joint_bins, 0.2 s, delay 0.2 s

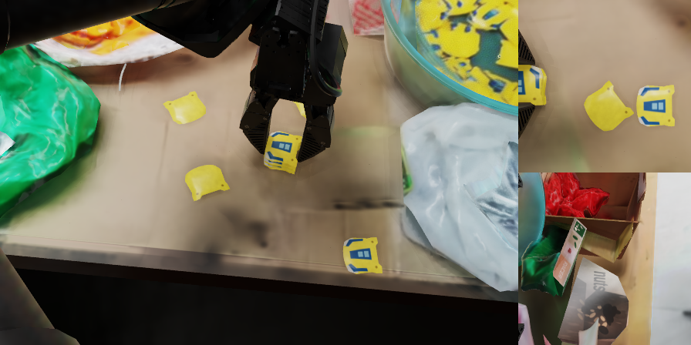R joints 3 -10 -34 -149 -7 66 43, 486 -338 286, 94 26 -24, 27 -96 1, 108. L joints 95 144 80 -86 146 46 61, 466 110 27, 8 0 -100, -24 -97 -2, 36. Camera -10 199 702, 54 -7 -84, -4 -100 6

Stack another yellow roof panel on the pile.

128 128 128 128 128 128 128 255 128 128 128 128 128 128 128 115
